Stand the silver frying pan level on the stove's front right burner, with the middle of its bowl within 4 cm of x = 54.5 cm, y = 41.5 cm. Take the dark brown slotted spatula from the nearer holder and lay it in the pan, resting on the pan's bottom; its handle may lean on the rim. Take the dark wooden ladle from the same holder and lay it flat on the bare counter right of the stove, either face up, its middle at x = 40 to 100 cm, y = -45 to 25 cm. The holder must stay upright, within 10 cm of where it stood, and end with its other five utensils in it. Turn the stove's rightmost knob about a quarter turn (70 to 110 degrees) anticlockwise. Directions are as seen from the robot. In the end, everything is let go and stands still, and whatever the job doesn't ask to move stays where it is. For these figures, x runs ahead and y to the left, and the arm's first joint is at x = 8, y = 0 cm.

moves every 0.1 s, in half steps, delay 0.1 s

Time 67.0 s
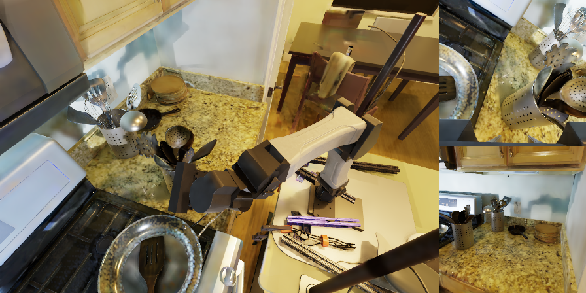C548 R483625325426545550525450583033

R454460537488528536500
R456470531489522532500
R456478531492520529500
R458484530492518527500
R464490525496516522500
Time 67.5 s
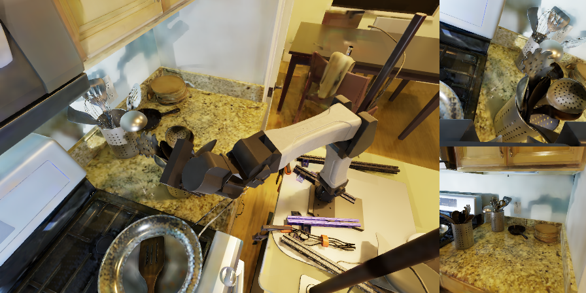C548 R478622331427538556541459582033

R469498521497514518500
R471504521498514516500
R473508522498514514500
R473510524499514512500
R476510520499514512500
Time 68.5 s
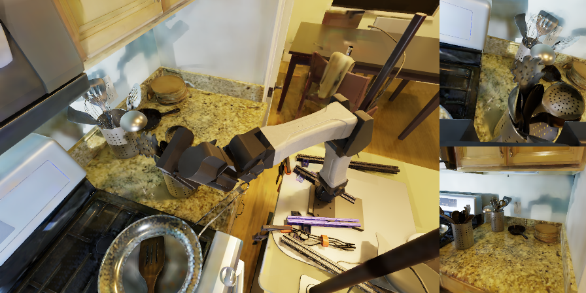C548 R474620335427534559550467580033

R485512508503508503500
R488514505
R493512502
R496502499
R498492499
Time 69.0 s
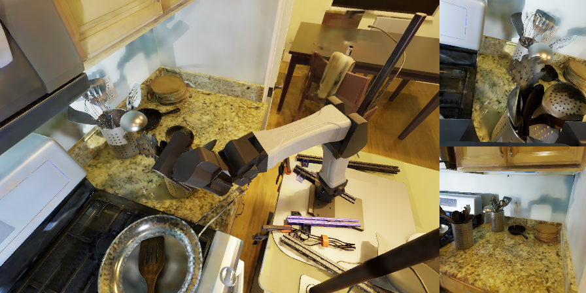C548 R472623336429532562553466578033

R500492500
R499492498
R499492498
R499492498
R499492498
R501494498
R500496500
hold
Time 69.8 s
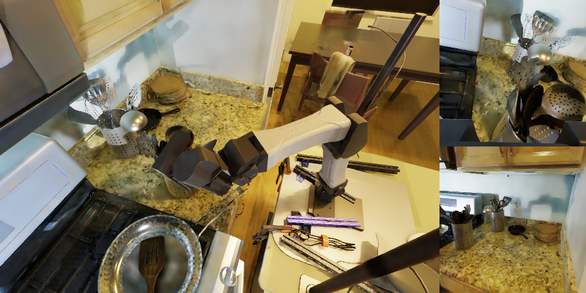C548 R472622336429532563554467578033

hold
R487502511495486495500
R473506522491472489500
R461512527487466486500
R459510520489468489500
R462506502492468492500
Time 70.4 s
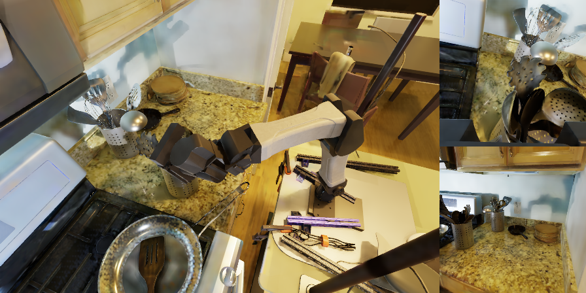C548 R470624341428537558549468581033

R471510484494472492500
R474522480498478493500
R478526483500482494500
R477524487500486494500
R477522492499488496500
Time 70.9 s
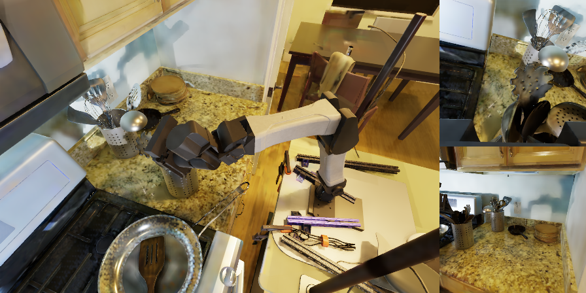C548 R465624344423540550540470586033

R476518497501490496500
R479518500501492496500
R482514499501492498500
R487510494501492498500
R490508493501492498500
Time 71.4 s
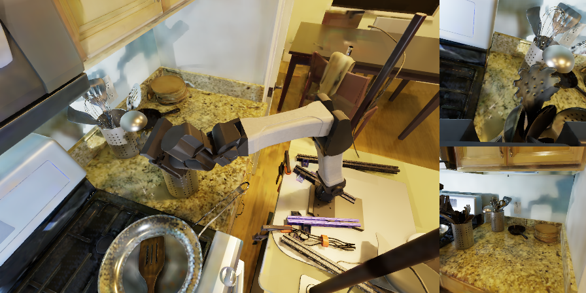C548 R462626344423541549539470587033

R492508492501492498500
R492508492501492498500
R492508492501492498500
R491508493501492498500
R495508496
R497506497
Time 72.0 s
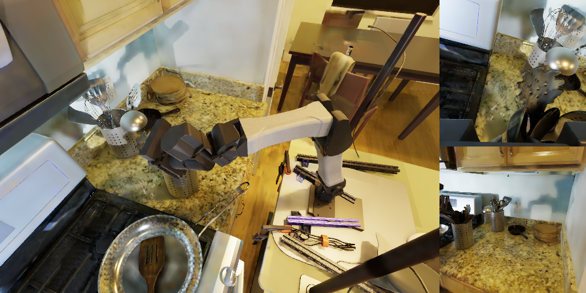C548 R462626344422541547537470588033

hold
R501504502
R501504502
R503504503
R504504501
R504504501
R502504501
R502504501
R502504501
R502504501501502498467
